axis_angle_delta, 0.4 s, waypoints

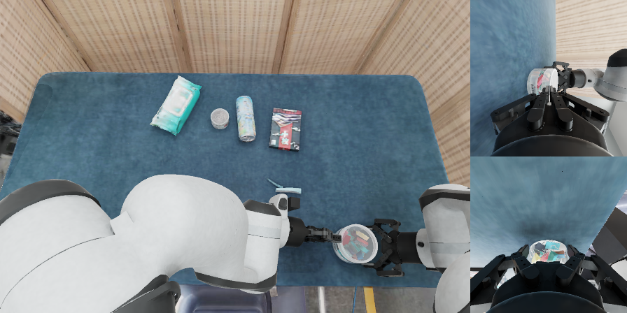R 308 -391 19, 4 56 -83, -100 7 0, 85. L 317 -288 73, -3 -95 -32, -3 -32 95, 3. Camera 217 -28 848, 38 2 -93, 7 -100 1

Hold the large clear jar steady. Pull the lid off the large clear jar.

right position: -0.2 1.0 0.3; rotation: 0.94 0.14 -0.32 0.9; gripper: 8.4
left position: -0.2 -0.3 -0.8; rotation: 0.87 0.49 0.00 1.6; gripper: 0.0
